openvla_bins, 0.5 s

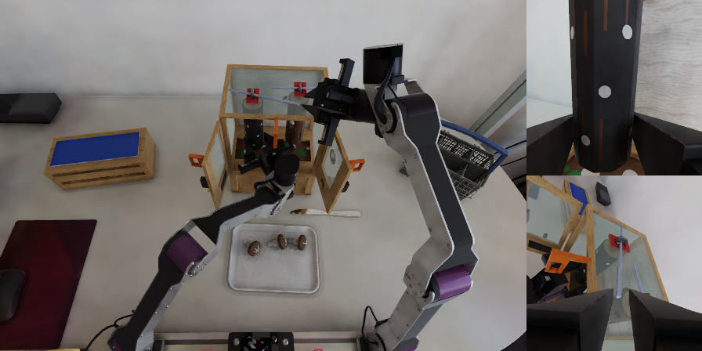R 96 -161 613, -57 -26 78, 23 -96 -15, 18. L -26 -111 818, -46 -76 46, 89 -40 23, 52. Camera 848, 1 -52 -85

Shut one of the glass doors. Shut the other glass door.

147 165 113 80 94 165 0 131 133 125 130 129 127 216
